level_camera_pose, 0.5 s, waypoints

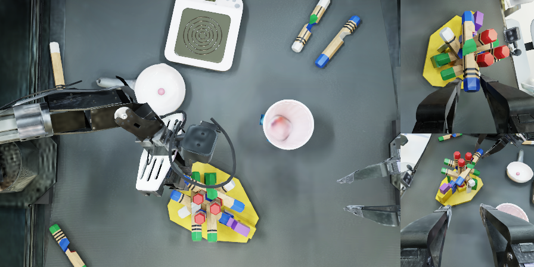R 194 594 -53, -85 51 -14, -17 -2 98, 35. L -67 711 -38, 41 74 -53, -23 -47 -85, 21. Camera 863, -5 100 7, 100 6 0
R549649237415551486483498598035 L483678240541574447477453415021

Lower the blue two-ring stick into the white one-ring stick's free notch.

R548651236416553485483499598036 L483679240541575447477452415000
